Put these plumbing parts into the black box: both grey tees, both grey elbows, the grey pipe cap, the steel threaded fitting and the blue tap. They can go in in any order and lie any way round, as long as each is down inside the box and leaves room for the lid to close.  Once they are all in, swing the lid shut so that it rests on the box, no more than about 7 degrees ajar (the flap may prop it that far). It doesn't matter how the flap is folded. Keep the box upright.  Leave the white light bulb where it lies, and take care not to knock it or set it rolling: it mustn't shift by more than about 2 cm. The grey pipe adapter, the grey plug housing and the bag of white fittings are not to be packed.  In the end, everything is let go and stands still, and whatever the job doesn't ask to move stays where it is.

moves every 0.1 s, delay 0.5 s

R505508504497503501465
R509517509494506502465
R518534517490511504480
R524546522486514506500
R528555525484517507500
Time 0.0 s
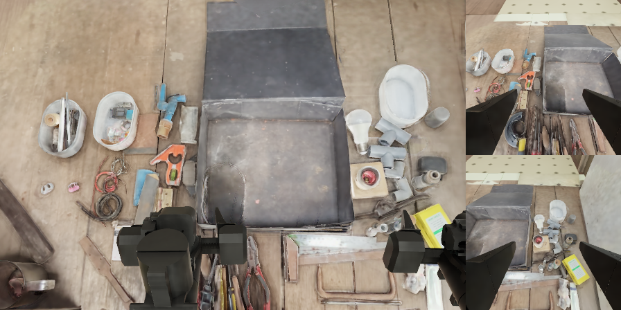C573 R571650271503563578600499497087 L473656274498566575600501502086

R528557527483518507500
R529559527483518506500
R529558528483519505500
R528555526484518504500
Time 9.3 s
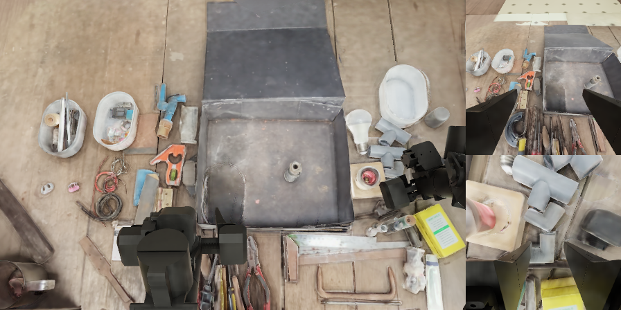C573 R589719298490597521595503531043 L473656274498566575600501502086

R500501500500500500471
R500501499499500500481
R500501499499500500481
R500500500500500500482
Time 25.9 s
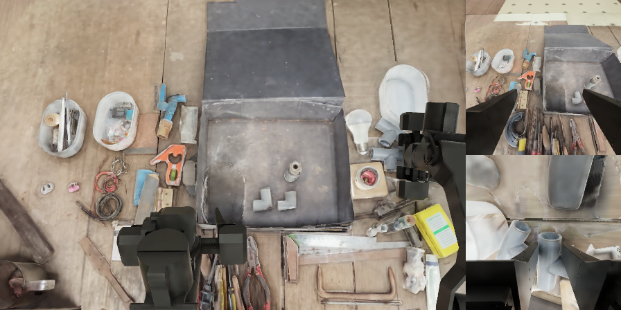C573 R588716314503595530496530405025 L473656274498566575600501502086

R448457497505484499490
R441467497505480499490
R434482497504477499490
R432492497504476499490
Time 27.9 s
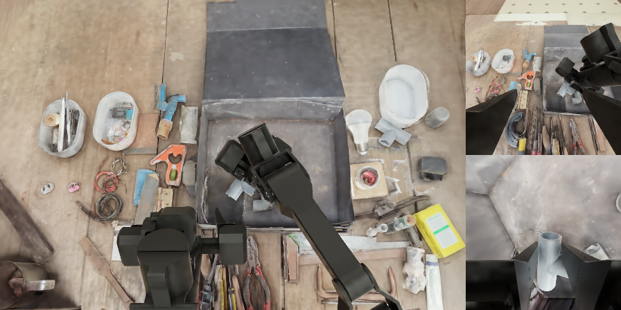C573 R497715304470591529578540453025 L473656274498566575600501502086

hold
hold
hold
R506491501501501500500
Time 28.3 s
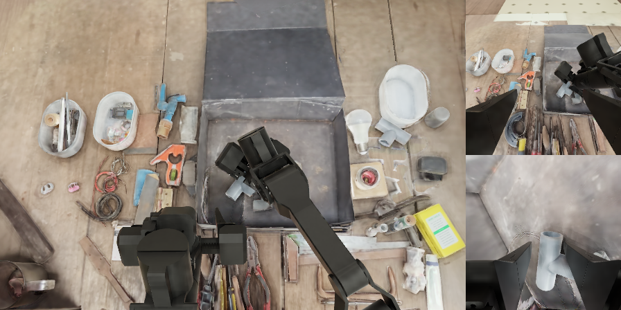C573 R497717304471591529578540453044 L473656274498566575600501502086

R512482502502501500500
R525468507504503499500
R535458511506505498500
R542451512507506498511
R544448513507506499511
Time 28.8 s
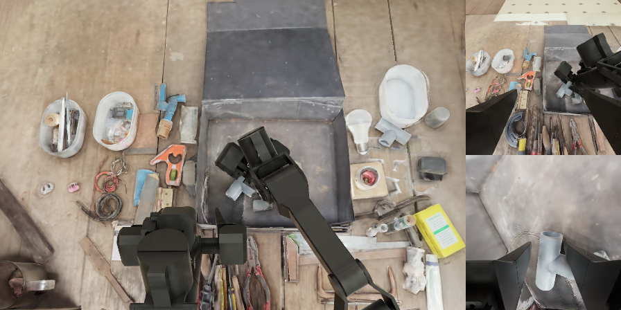C573 R497717304471591529578540453044 L473656274498566575600501502086

R545448513507506499505
R546449514507506498500
R553458514507508497500
R559466515508509496500
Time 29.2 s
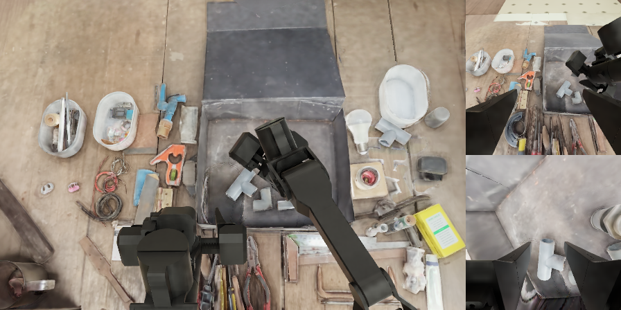C573 R509701308474589537576542451049 L473656274498566575600501502086

R565482515507510495500
R567493514506510495500
R568505513505510494500
R567513512505510494500
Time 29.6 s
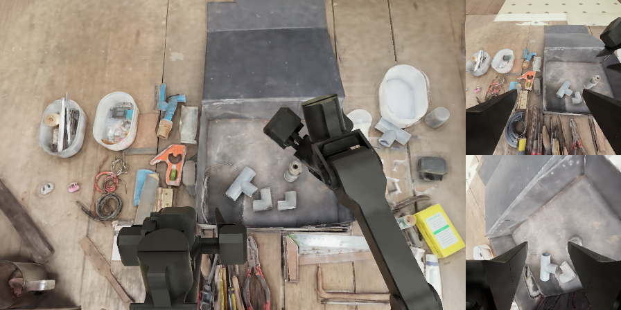C573 R527682314480586547572546448054 L473656274498566575600501502086

R564520511503510494500
R563525511502509494500
R563528510502509494500
R563530509502510494500
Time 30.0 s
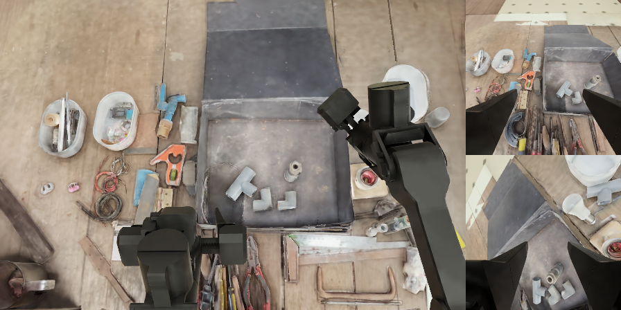C573 R554678320493582556568546442054 L473656274498566575600501502086

R563530509501510494500
R561529509501509494500
R550526509502508495500
R539523510502507495500
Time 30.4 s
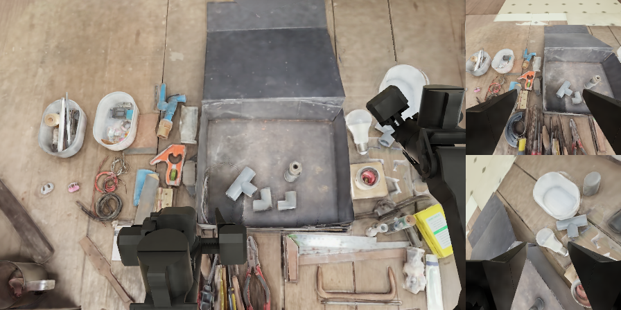C573 R580688324507580560564543436054 L473656274498566575600501502086

R522521510501506496500
R513520510501505496500
R505511506501503498500
R501504502
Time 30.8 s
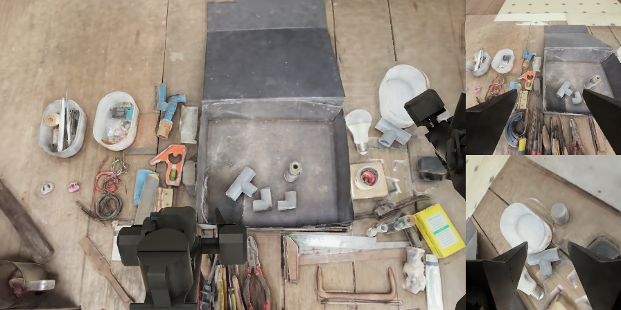C573 R604700327521578559558539429054 L473656274498566575600501502086

hold
hold
hold
hold
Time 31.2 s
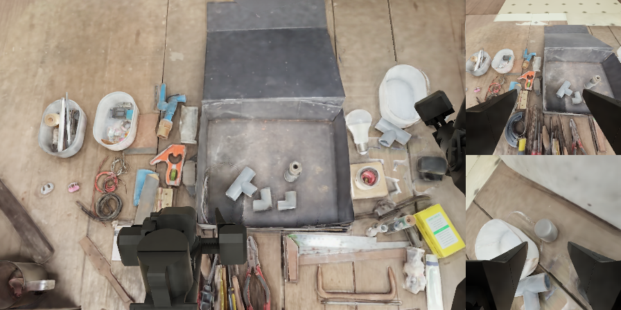C573 R609708331529576559555537425054 L473656274498566575600501502086

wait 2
R505508508
R510517517500499501500
R510519518
R507518515
R505514511
R504512510
R503508506
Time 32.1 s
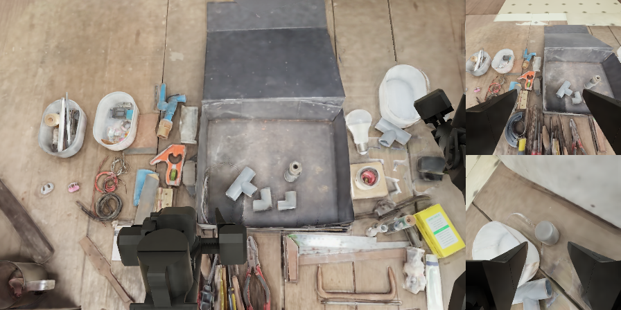C573 R611711334528575559555538425054 L473656274498566575600501502086

R502505503
R500503501500500500460
R500501501500500500460
R500501500500500500460
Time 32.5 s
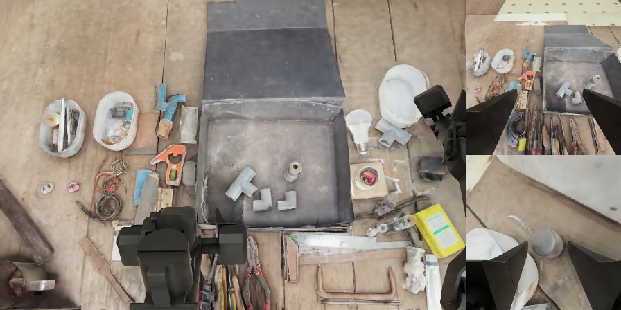C573 R614717339527576559555538426054 L473656274498566575600501502086

R500500500500500500461
R500502499500500500461
R500501500500500500461
hold
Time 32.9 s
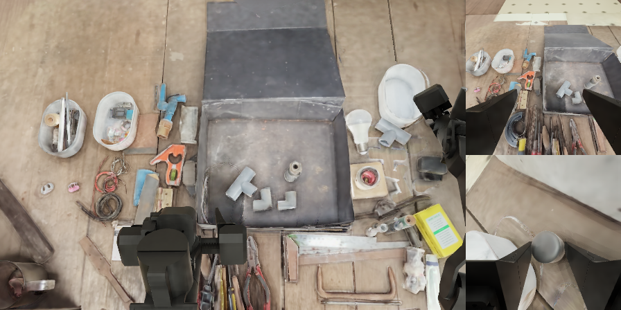C573 R614718340527576559555538426039 L473656274498566575600501502086

hold
hold
hold
hold
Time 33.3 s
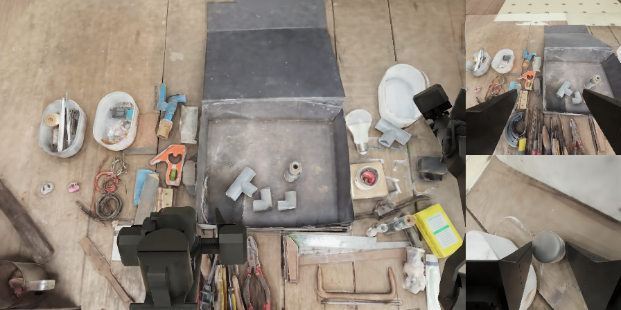C573 R614718340527576560555539426039 L473656274498566575600501502086

hold
R498491498
R496482497501500500490
R494464494506500499490
R492450492510500497490
R476448489508495497490
R461451488504491498490
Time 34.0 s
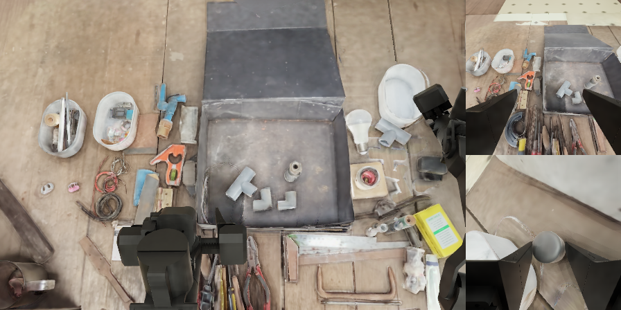C573 R614718339527576559555538426039 L473656274498566575600501502086

R447457487500487499490
R441462487499486500490
R435471490499485500490
R432479492499484499490
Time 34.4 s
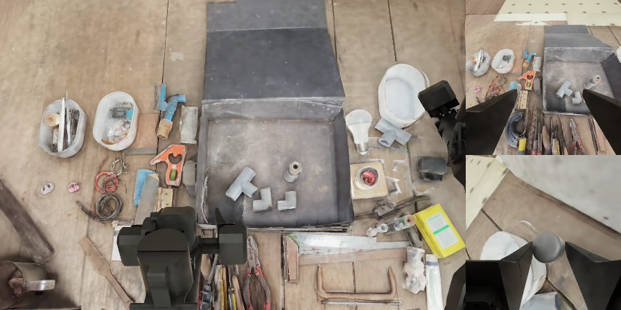C573 R610701336528570566557543430039 L473656274498566575600501502086

R429489495499483499490
R429495496499483499490
R429498497499483499490
R428498498499482499490
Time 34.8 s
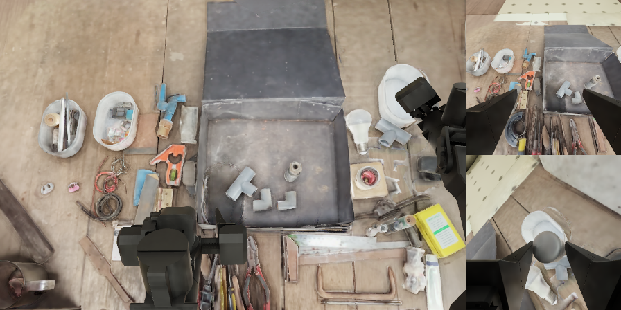C573 R587686332515570570569543442039 L473656274498566575600501502086

R429506500499483499490
R431513502500483500490
R435525505500485500490
R439532507500486499490
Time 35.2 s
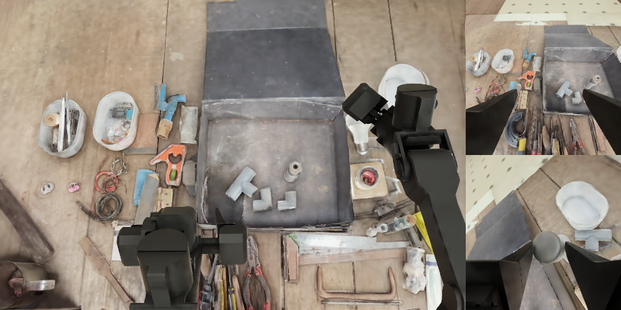C573 R558684330499572570582540459039 L473656274498566575600501502086

R448534508499488499490
R456531508500489500490
R473530508500493500490
R485531508
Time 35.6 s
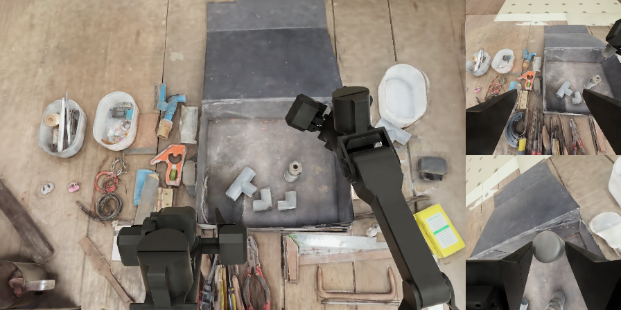C573 R531690330483573566589540479039 L473656274498566575600501502086

R495526507
R497521505
R498510503501500500516
R500502502501500500516
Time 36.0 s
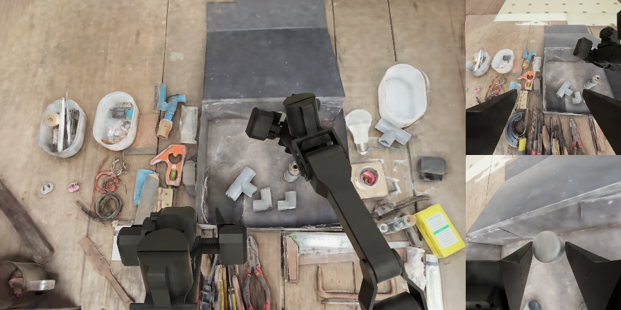C573 R513705333474574562592539492039 L473656274498566575600501502086

R500498501501500500515
R500498501
R500498500
R500497500
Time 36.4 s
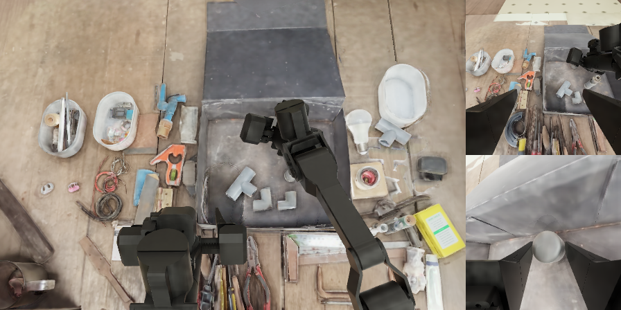C573 R512715335475574562592538492039 L473656274498566575600501502086

R500498500
hold
hold
hold
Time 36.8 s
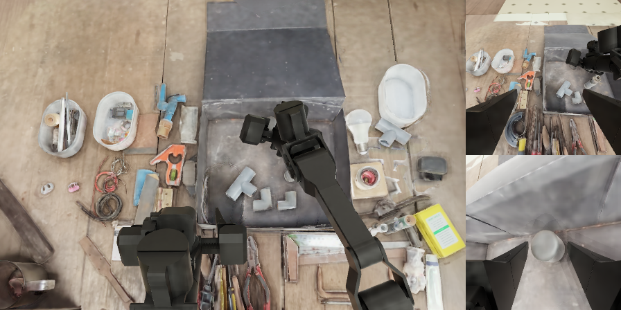C573 R512715335475574562592538492052 L473656274498566575600501502086

R503491496498503499500
R507483492496506497500
R520471489496508497500
R530461489497507497500
R544461489496508497492
R551462488495509497492
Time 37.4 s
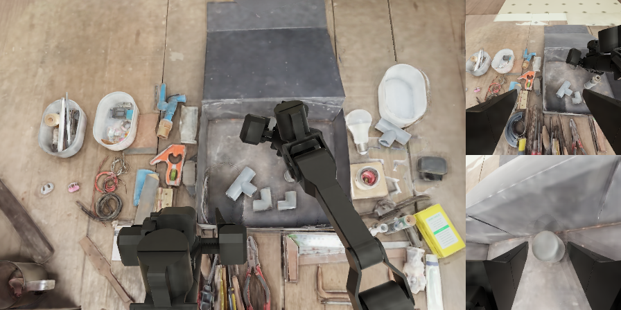C573 R513714334476575562592538491052 L473656274498566575600501502086

R558474488494510496500
R563484488493511495500
R566496489492512495500
R566501489492512496500
